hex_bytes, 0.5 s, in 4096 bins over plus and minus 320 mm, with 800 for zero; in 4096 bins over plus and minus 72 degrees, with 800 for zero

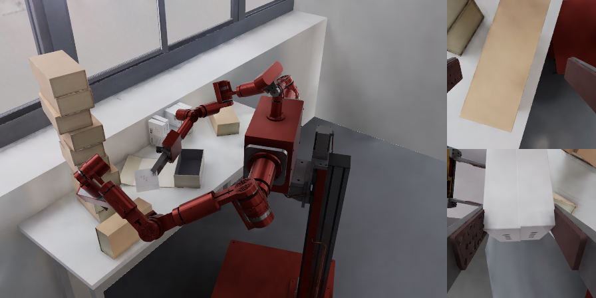R -280 1094 1434, -49 43 -76, -6 85 52, 51. L -388 1104 1213, 17 87 47, 94 0 -35, 94. Base. Head -12 41. Camera 1293, 0 56 83, 100 0 0

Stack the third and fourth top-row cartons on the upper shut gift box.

79276B9A497382D9F4E36800800800800800800000800800800800800
